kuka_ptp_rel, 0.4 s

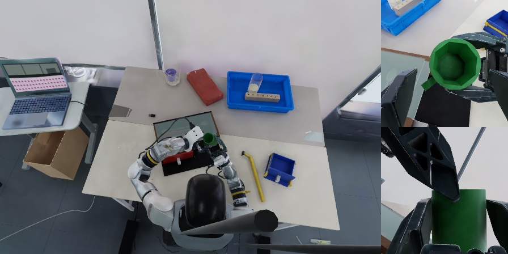R joints -16 -13 13 5 -8 -35 9, 329 -26 190, 67 58 46, 39 -81 45, 50. L joints -63 49 -25 -17 -75 61 -6, 324 -8 203, 45 -76 -46, -86 -51 -1, 71. Camera -101 41 1093, 48 2 -88, 7 -100 1

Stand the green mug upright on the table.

R: GRIP(39.1)
L: PTP_REL {A1 -0.69, A2 -2.31, A3 -1.92, A4 1.86, A5 2.13, A6 -1.03, A7 -0.02}
L: GRIP(72.3)
